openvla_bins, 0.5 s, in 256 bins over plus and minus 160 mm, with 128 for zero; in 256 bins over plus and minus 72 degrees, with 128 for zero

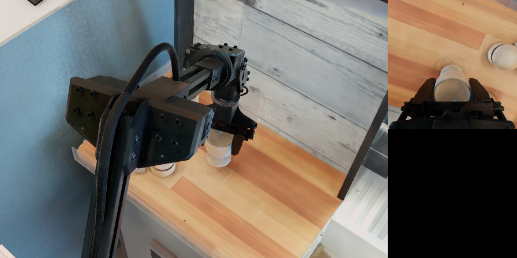R 40 17 737, -2 65 76, -94 -27 20, 45. Camera 659, 0 -62 -79

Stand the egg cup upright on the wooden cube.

54 102 100 126 105 99 0
